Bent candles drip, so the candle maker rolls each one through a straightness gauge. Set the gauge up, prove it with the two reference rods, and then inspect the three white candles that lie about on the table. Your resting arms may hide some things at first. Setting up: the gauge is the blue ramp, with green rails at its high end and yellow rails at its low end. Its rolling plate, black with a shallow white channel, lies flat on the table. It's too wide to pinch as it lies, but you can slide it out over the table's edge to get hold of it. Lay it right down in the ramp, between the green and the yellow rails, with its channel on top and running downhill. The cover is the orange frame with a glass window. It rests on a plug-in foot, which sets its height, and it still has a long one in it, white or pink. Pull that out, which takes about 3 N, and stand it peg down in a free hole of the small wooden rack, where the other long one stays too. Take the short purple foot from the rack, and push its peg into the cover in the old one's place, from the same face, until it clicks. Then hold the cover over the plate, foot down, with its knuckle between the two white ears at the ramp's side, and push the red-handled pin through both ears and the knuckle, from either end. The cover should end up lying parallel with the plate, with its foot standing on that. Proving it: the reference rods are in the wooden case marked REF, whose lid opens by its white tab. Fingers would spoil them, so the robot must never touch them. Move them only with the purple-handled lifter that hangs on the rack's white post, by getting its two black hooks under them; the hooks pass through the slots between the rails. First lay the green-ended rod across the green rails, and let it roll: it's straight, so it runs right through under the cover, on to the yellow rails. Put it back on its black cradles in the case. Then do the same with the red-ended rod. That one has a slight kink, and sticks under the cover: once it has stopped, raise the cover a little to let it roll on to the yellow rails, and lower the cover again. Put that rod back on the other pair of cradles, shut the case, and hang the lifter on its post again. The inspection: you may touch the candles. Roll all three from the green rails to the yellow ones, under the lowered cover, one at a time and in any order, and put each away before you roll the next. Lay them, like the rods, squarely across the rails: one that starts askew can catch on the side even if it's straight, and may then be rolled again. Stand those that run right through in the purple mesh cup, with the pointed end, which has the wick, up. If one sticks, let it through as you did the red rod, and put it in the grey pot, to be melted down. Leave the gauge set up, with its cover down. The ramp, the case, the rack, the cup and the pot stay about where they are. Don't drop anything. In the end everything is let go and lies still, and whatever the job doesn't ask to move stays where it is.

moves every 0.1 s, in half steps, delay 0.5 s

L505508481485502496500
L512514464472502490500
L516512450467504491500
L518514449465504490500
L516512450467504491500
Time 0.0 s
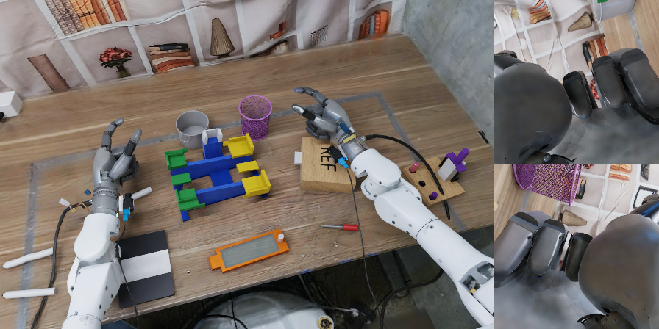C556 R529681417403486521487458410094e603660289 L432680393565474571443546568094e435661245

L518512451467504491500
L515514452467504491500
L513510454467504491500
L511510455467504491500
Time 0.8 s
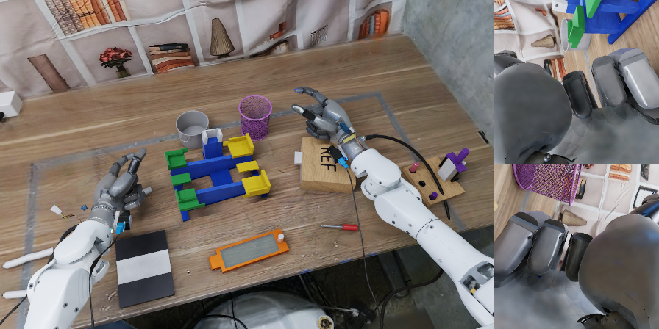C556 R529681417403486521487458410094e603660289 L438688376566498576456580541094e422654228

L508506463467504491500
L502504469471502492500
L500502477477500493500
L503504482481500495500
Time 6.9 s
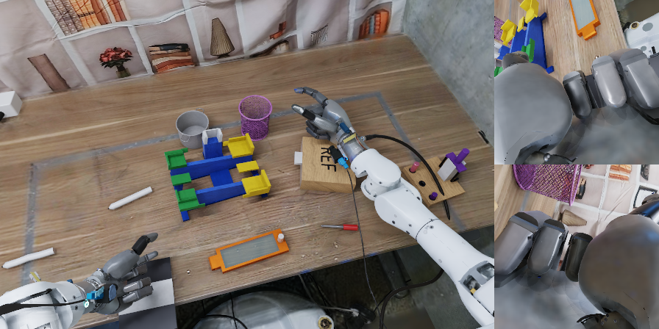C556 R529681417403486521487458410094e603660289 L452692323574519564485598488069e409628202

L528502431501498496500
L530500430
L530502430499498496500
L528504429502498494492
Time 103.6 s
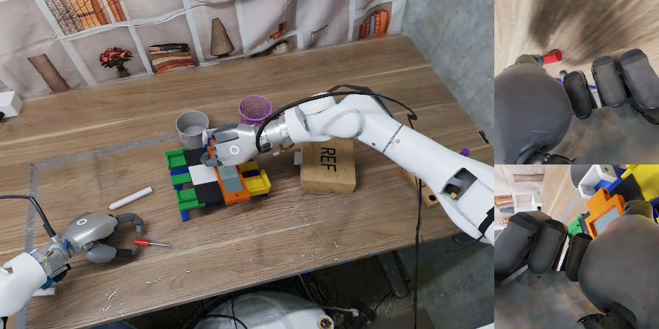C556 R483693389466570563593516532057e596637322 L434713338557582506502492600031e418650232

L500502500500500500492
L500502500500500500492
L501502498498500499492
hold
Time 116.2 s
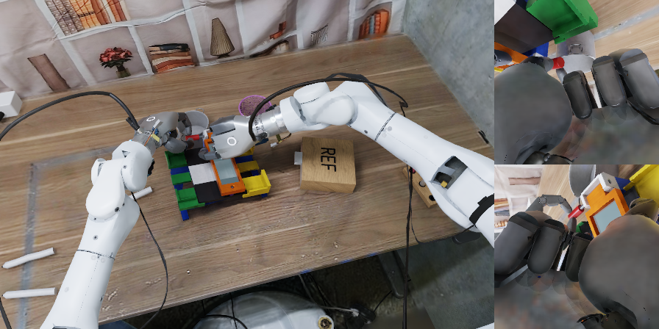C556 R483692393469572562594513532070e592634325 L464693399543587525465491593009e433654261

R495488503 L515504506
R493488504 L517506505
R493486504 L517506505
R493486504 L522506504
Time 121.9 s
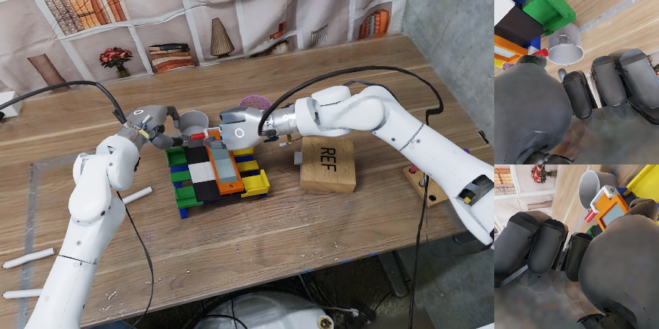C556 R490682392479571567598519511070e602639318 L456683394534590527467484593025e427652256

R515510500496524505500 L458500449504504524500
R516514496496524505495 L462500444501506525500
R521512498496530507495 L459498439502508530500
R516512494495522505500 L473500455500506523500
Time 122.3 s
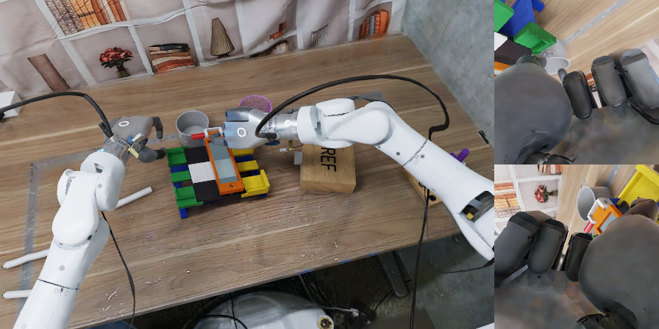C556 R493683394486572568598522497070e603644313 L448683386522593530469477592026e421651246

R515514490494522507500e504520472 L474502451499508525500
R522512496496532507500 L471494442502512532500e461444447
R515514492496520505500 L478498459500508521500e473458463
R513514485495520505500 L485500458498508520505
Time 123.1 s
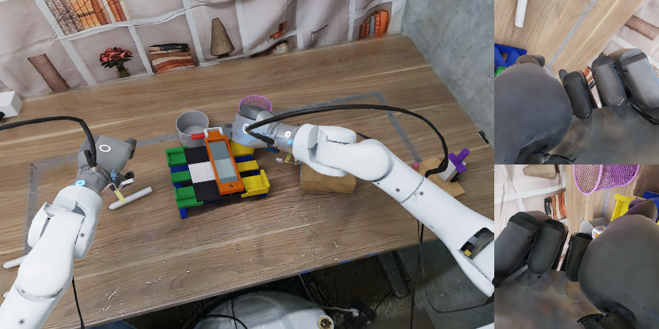C556 R500685396507574567587528460067e603654301 L433678367490593535488464593029e409639227

R527516487491536510500 L488496440495520532500e501464446
R527520487490534507495 L492506460495512519500e513514460
R528518489490534507495 L497514481
R528518489489534509500 L498508493
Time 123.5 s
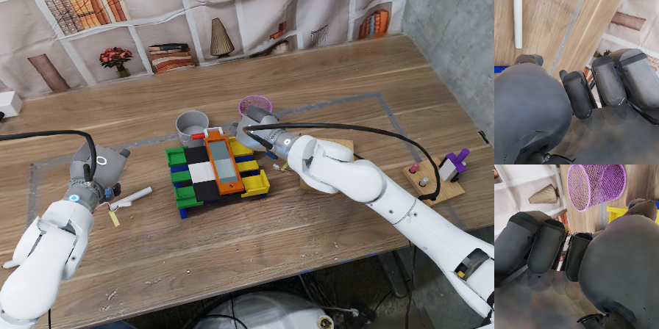C556 R505686395516576563577531444067e601658295 L429676359476590537502462593033e404629221

R529520492487534509500 L499504498e513532491
R531520494485534508500 L499506498e517538492
R534518497485534508500
R534516499485534508500
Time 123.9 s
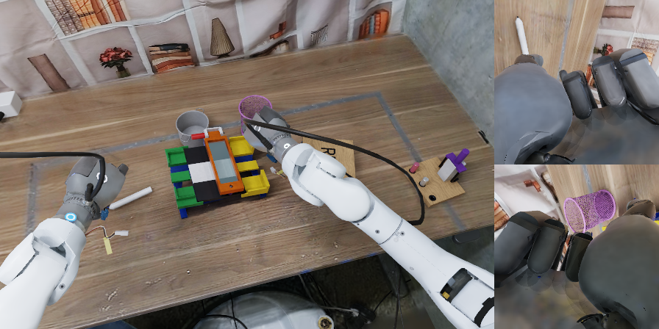C556 R512689394528581551554531422062e594664288 L427673350463584540521466592033e403622212

R535514502485534508500
R535512502485534508500 Le509518496
R535512502486534506500 Le509520496
R520508502493520504500
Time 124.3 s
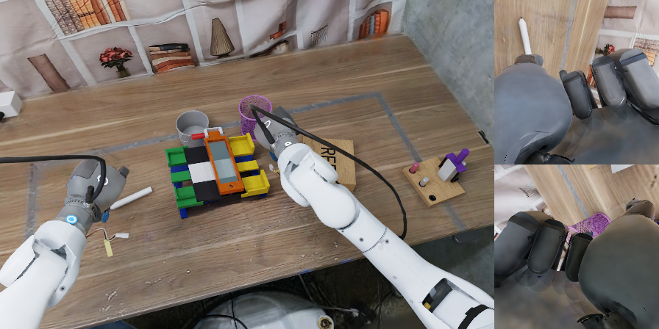C556 R519692392534587536531526408061e587667285 L427674350463584539521466592033e405626211

R509514505497508503500e475504485
R510524503e477506479
R509532496496504501500
R511528497
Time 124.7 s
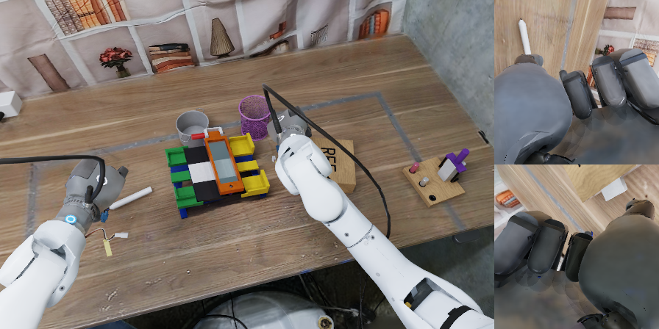C556 R526694392536592517506517402061e579667284 L427674349463584539521467592033e406628211

R507520498
R507520498498502499500e484504483
R509520498e478504481
R507522498498504501500
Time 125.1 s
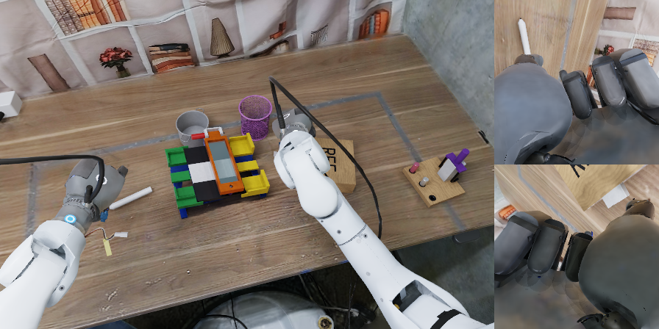C556 R529696393535593513498515401061e574668283 L427674350463584539521466592033e407629211

R507518498
R501510496
R501506498 Le504510499
R501504498 Le504510499
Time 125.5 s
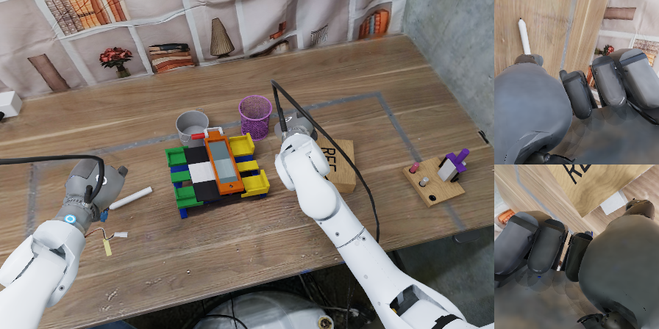C556 R530699393535593512497514401061e572668281 L427674350463584539521466592033e407629211

R501504498
R501504498
R501504498
R501504498
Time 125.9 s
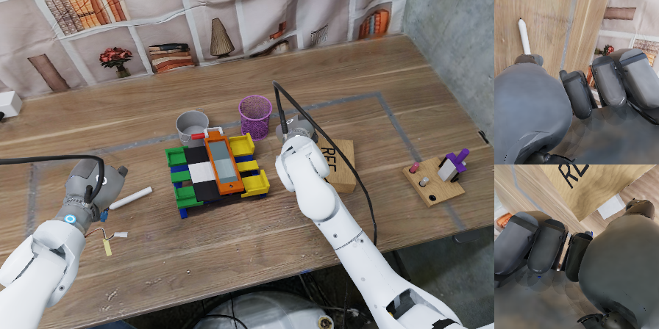C556 R530701393534593511495513401061e571668280 L427674350463584539521466592033e407629211

R501504498
hold
hold
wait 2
R504510501
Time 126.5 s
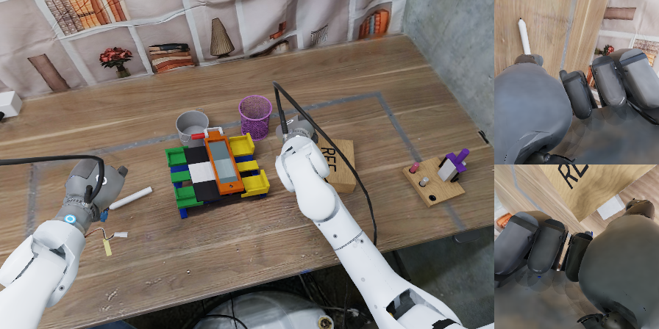C556 R531701393535593511495513401061e571668279 L427674350463584539521466592033e407630211

R506518502
R508522500
R506514500
R506510500e486502490
R506512502e485502487
R507518498
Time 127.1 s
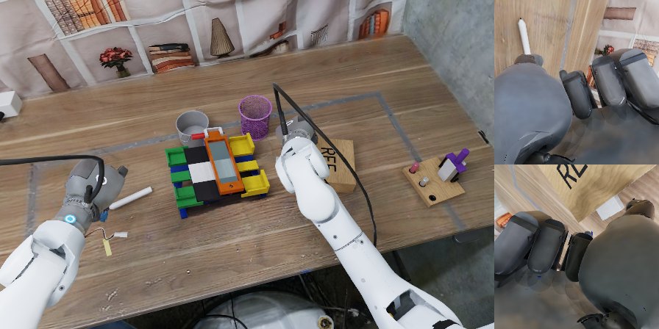C556 R531703393535593511495514401061e571669279 L427674350463584539521466592033e407630211

R509518498
R506512500499502498500
R504506501499502498495
R500500500500500500495
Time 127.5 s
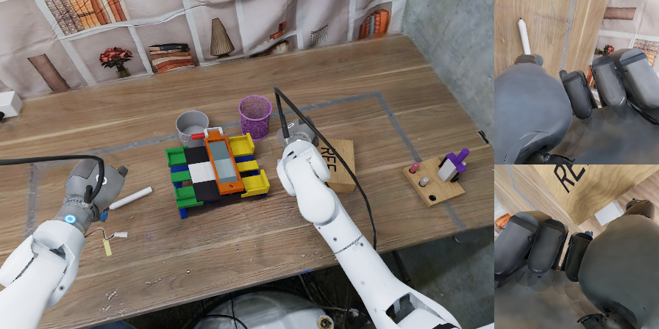C556 R532705393535593511495514401061e570669278 L427674350463584539521466592033e407630211

R498496501501500502495
R498498501500500500495
R500498500500500500495
R498498499500500500495
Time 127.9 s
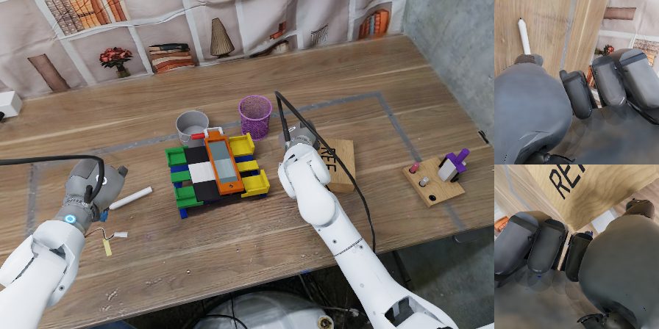C556 R533708393536593510495513401060e569669276 L427674350463584539521466592033e407630211

R498498501500500500495
R498498501500500500495
R499498502500500500495
R499496502500500500495
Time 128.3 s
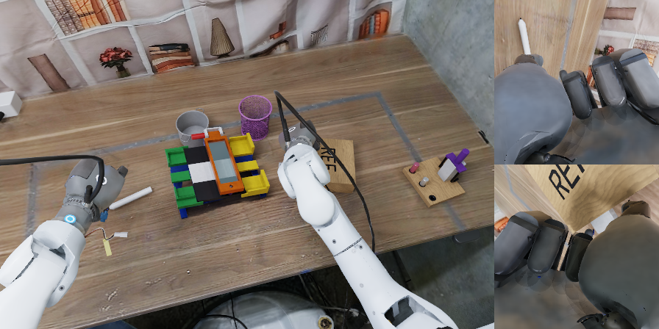C556 R533708393536593510495513401052e569669276 L427674350463584539521466592033e407630211

R500498500500500500495
R500498500500500500495
R498498499500500500495
R498498499499500502495
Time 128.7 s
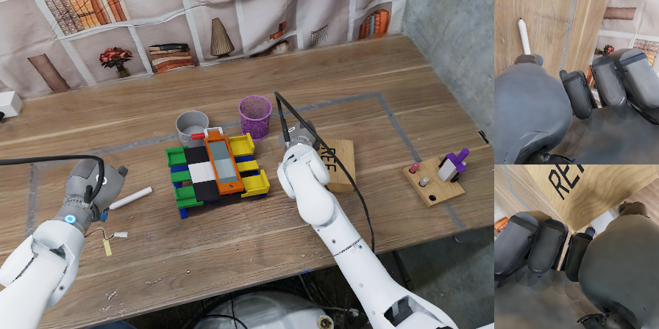C556 R533708393536593510495513401043e569669276 L427674350463584539521466592033e407630211

R500498500499500502495
R500498500500500500495
R498498499500500500507
hold
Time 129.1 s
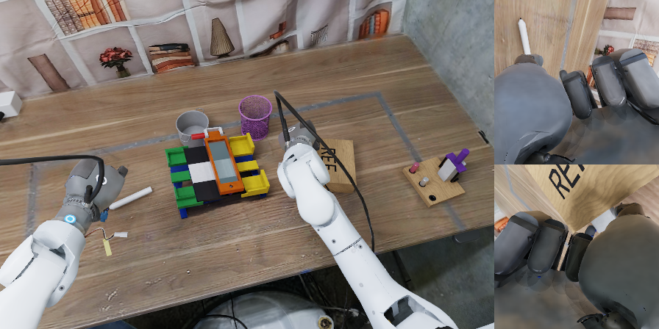C556 R533708393536593510495513401034e569669277 L427674350463584539521466592033e407630211

hold
hold
hold
hold
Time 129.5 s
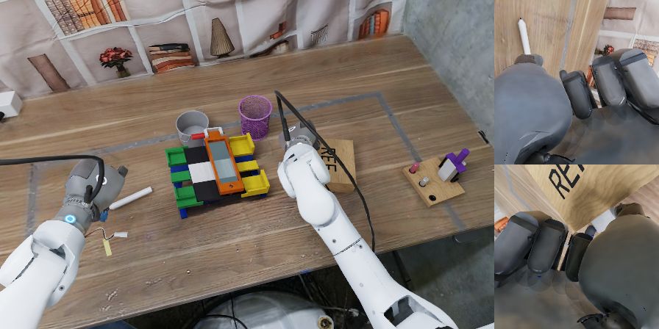C556 R533708393536593510494513401034e569669277 L427674350463584539521466592033e407630211

R504480499501500517500
R508458500503500532500
R522448502506500537500
R527448501506502537500
R533450501506502537500
R537452500506502537500
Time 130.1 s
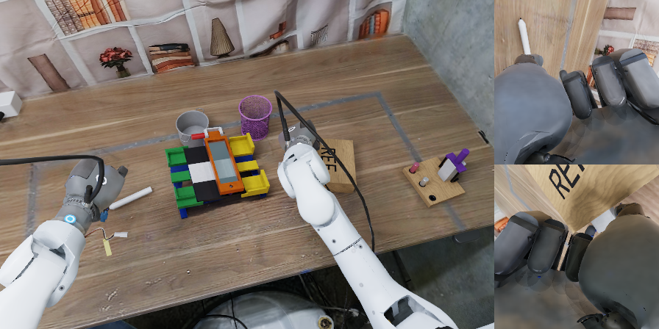C556 R532707393533594510494513401034e570669276 L427674350463584539521466592033e407630211

R544454500507504535500
R546456500505504535500
R548460501504502537500
R551460502506502537500
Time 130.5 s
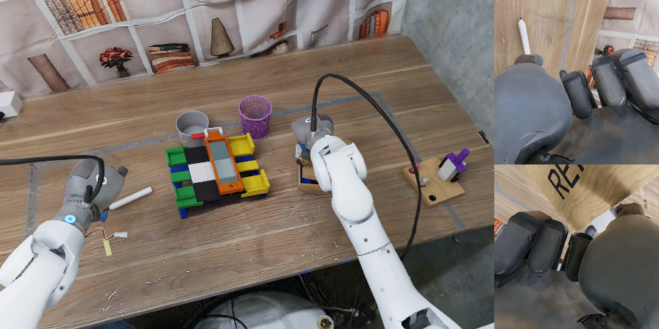C556 R533698393506599513492513401034e574670271 L427674350463584539521466592033e407630211

R556464499507504535500
R558468500505504535500
R560472500505504535500
R562474501505504535500
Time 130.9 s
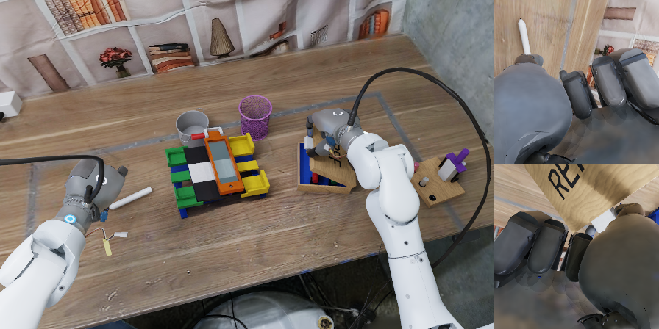C556 R538689392478596515488513402034e579671266 L427674350463584539521466592033e407630211

R565480499504504537500
R565484499504504537500
R566490500505504535500
R565490499505504535500e527496493
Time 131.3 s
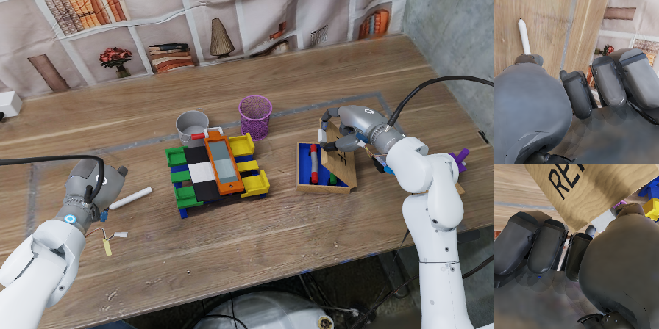C556 R546681391452586518485512402034e583671261 L427674350463584539521466592033e407630211

R566494500504504537500e528496497
R565498499502504536500
R565504499502504536500
R560502500504502537500
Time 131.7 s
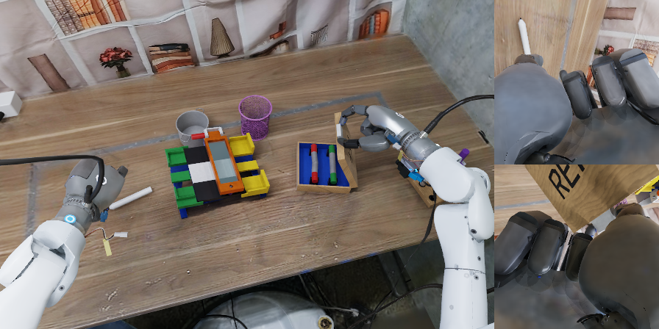C556 R555677390430568520482510402034e586671259 L427674350463584539521466592033e407630211

R541502503503502519500
R536504504503502518500
R537502500504502524500
R537508502502502523500
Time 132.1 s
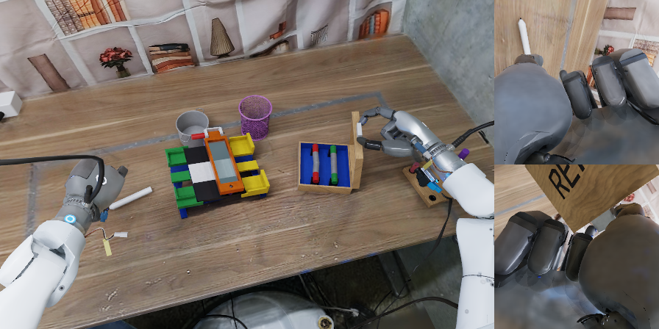C556 R566675389414546522479506403034e590670259 L427674350463584539521466592033e407630211

R522500502503502511500
R520500503502502509500
R522500502503502511500
R522500502503502513500
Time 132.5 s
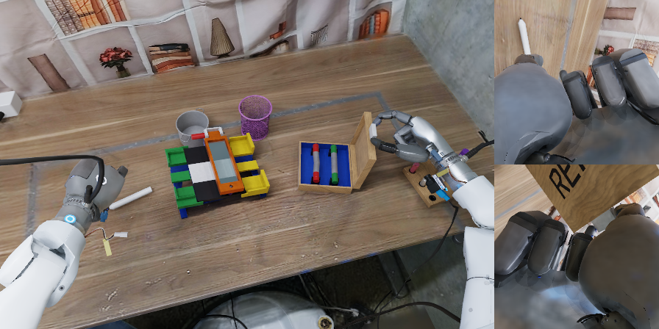C556 R574676388407529523478504403034e591670261 L427674350463584539521466592033e407630211

R520500503503502511500
R520500503503502511500
R520500502501502511500
R518498503502502509500
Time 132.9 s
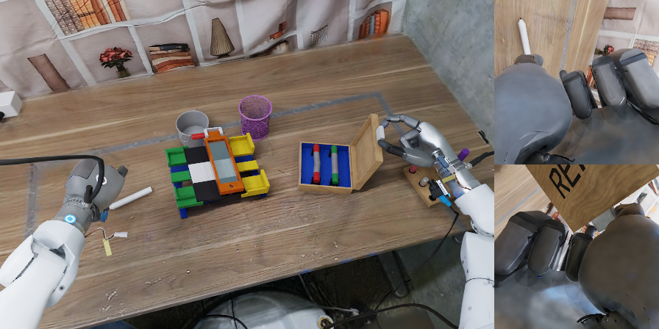C556 R578677388404518523477502403034e592670264 L427674350463584539521466592033e407630211

R512496503503500505521
R507494504502500501521
R505496504501502498510
R506498502
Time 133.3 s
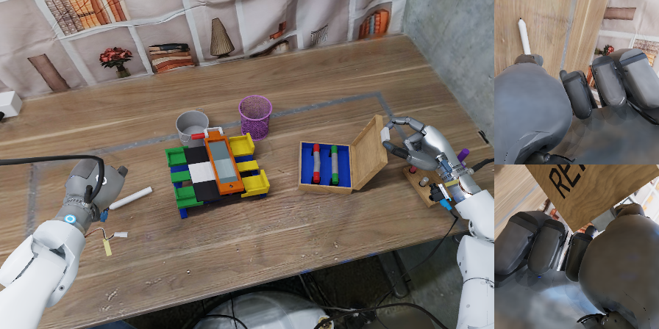C556 R581678388403510524476501403034e592670266 L427674350463584539521466592033e407630211

R506498500
R506500500
R504500501
R504500501
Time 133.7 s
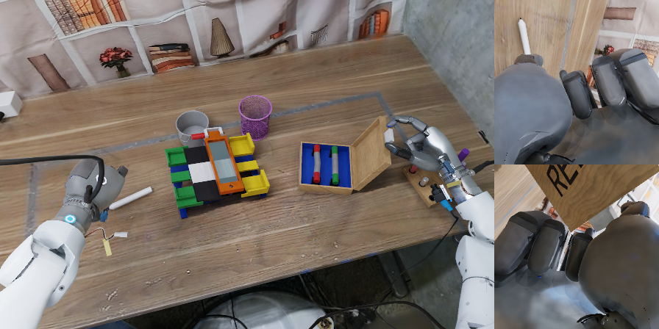C556 R582678388403507523477501403049e593669268 L427674350463584539521466592033e407630211

R504498501
R504498501
R504500499
R506500500
R506500502
R506500502
R504500501
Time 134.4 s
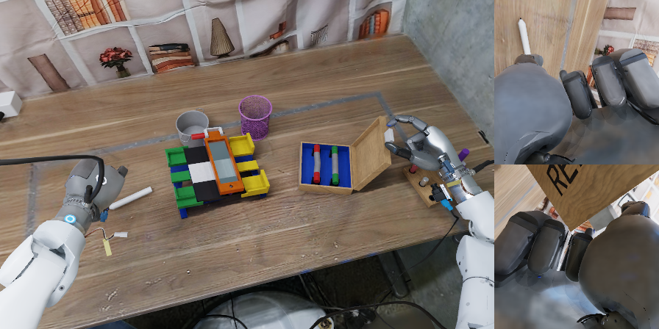C556 R582677388403508524476501403050e593669267 L427674350463584539521466592033e407630211

R504498501
R506498502
R506498502
R504498501
R504498501
R506498502
R506500502
R504500501
R519466499502498494500
R534432497501498490500
R549436497505496474500
R547466495506492464500
R549478497505490462500
R549478497505490462500
R550482500505490460500
R548484499505492460500
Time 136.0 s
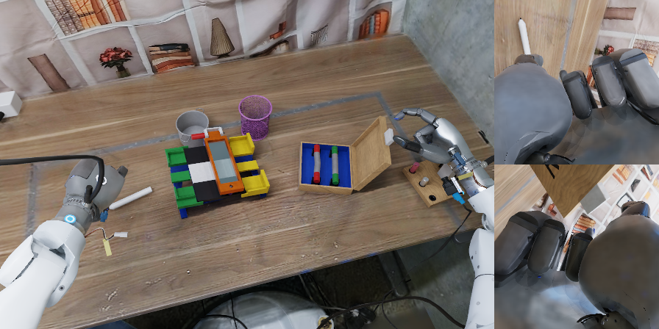C556 R585671388403510523478501403050e595669266 L427674350463584539521466592033e407630211

R548488501505492462496e565460514
R546490498505490462500e565454514
R545502496503490461500
R545506496503490461500
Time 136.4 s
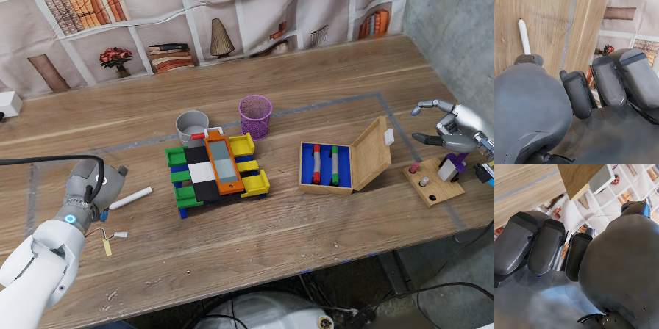C556 R594666387409538515488510401050e608664269 L427674350463584539521466592033e407630211

R546506498503490461500
R546504500505490462500
R546508500505490462500e544450512
R546512500504490464500e541450509
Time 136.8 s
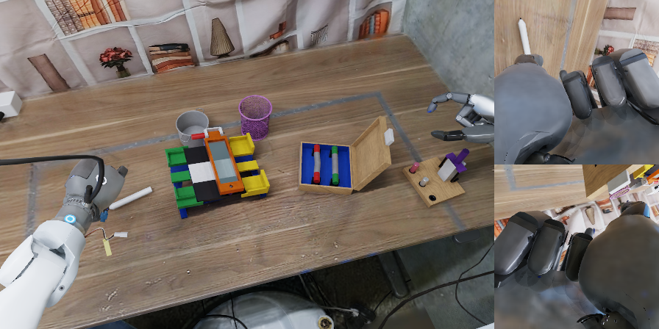C556 R603664386422562511499515401048e620656272 L427674350463584539521466592033e407630211

R543524495503490461500
R541528495503490461500
R540524497504488464500
R542524499504488464500
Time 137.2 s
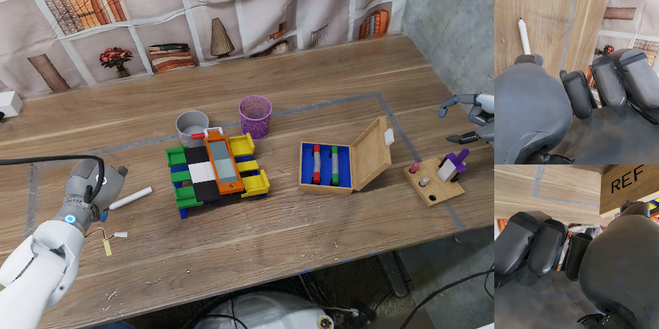C556 R612666386442581507511516402048e628648276 L427674350463584539521466592033e407630211

R539526501505490466495
R533520501506492471495
R523510500503494480500e514482496
R512508503503496488500e514482494
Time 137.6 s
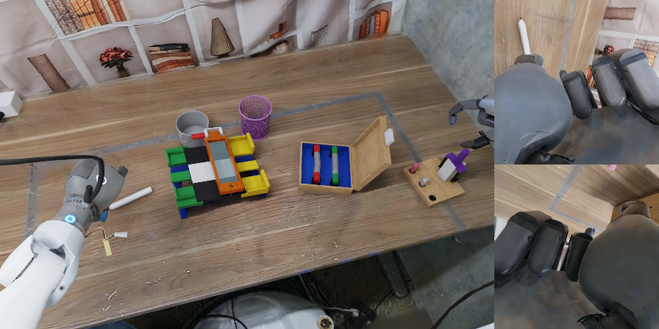C556 R620672385466594505523513403048e633641278 L427674350463584539521466592033e407630211

R511522499501496490500
R505524495500498494500
R502514499
R501510502501498498500e508490494
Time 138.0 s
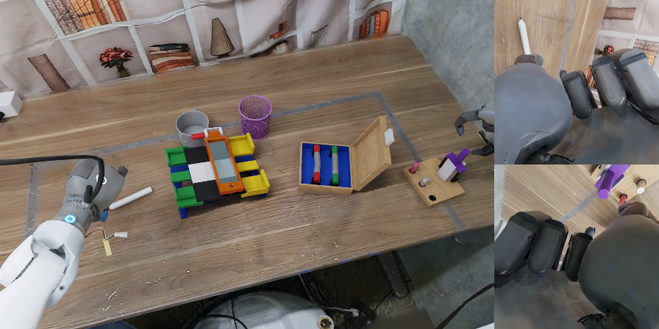C556 R628678384489599505532509406043e635638280 L427674350463584539521466592033e407630211

R503510503501498496500e512484493
R507516498
R505518495499500496500
R502508499
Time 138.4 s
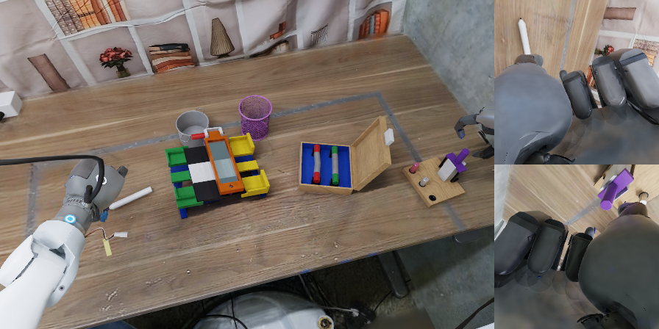C556 R630682384495600506534507406043e636636279 L427674350463584539521466592033e407630211

hold
R501494502e505492497
R501496502e507490498
hold
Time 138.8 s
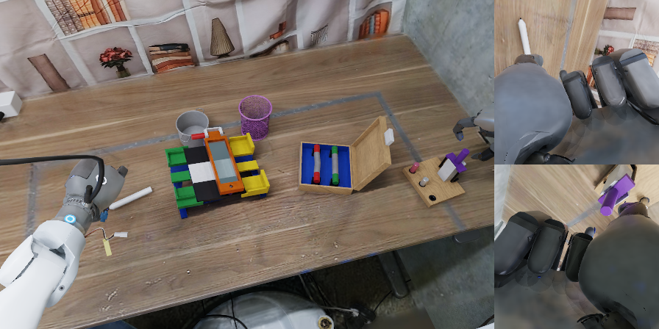C556 R631684384497600506535507406043e637635278 L427674350463584539521466592033e407630211

hold
hold
R499496502
hold
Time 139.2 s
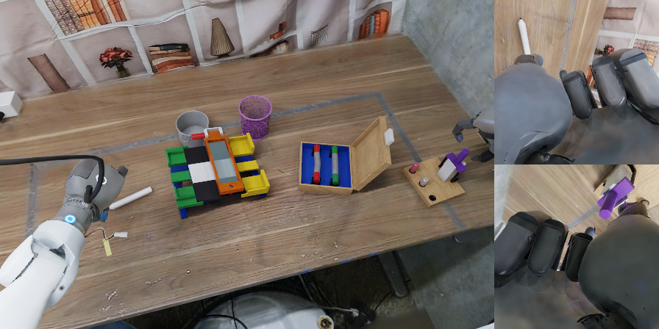C556 R631685384498600506535507406043e637635278 L427674350463584539521466592033e407630211

hold
hold
hold
R500510500
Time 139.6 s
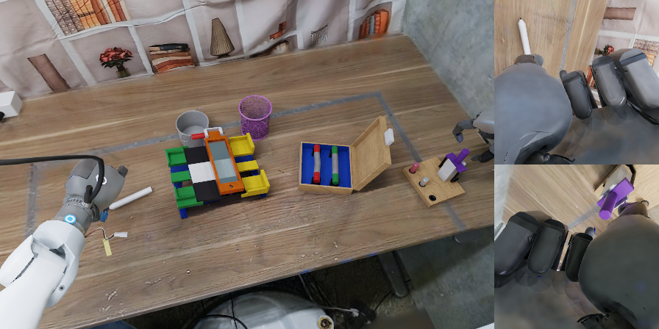C556 R631685384498600506535507406043e638635278 L427674350463584539521466592033e407630211

R500518500
R500522500499500502500
R500516500
R500514500e508490494
R498516499e510486493
R504522495
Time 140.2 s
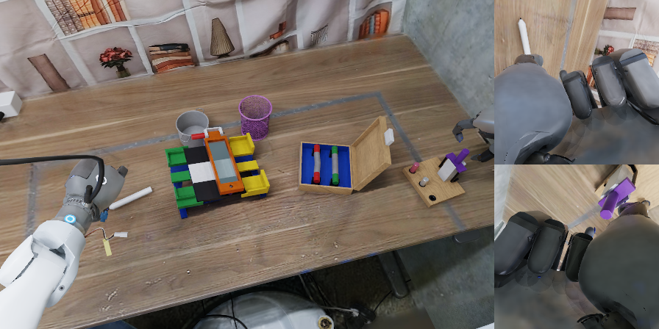C556 R631686384498600507535507406043e638635278 L427674350463584539521466592033e407630211

R504524495
R502514499
R500504500499500502460
R500502500499500502460
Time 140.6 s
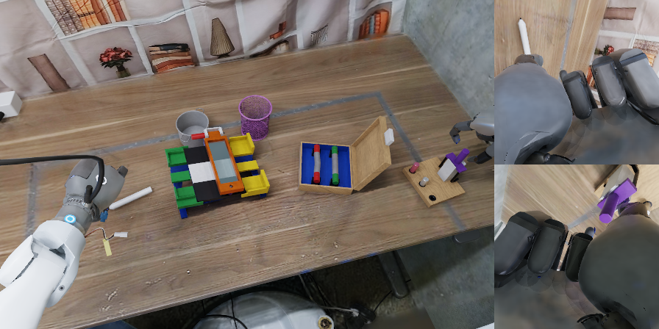C556 R630688385497600508535508407043e638634278 L427674350463584539521466592033e407630211

R500502500500500500490
R501502498500500500490e504496493
R501502498500500500490
hold
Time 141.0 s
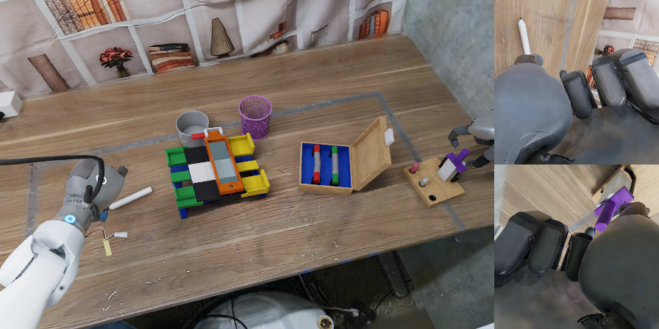C556 R631691385497600507535507407028e638634277 L427674350463584539521466592033e407630211

hold
hold
hold
hold
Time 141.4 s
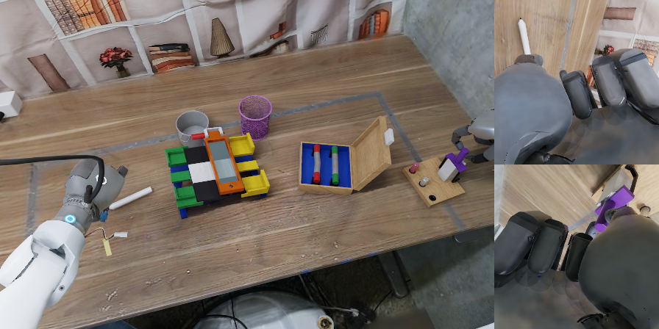C556 R631691385496600507535508407013e638633277 L427674350463584539521466592033e407630211

hold
R500480500
R500458500
R501426502
R503412503
R488404505502504499490
R474404505501506498490e517472476
R453404503501506496490e515480475
